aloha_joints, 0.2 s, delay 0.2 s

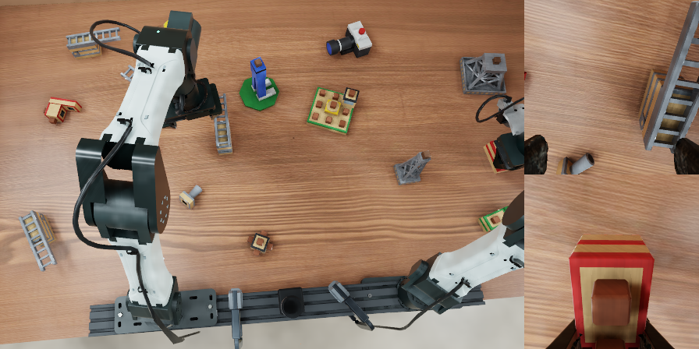R joints -40 105 79 -65 2 -49, 247 -468 73, -3 2 -100, 14 -99 -2, 31. L joints -11 116 98 -73 2 -21, 375 176 111, -1 0 -100, 20 -98 -1, 68. Camera -4 50 883, 31 -1 -95, -7 -100 -1
[-0.193, 2.026, 1.703, -1.266, 0.028, -0.373, 0.71, -0.698, 1.829, 1.374, -1.132, 0.028, -0.851, 0.33]

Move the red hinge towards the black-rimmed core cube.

[-0.058, 2.033, 1.766, -1.322, 0.030, -0.372, 0.72, -0.509, 1.821, 1.474, -1.206, 0.021, -0.824, 0.16]
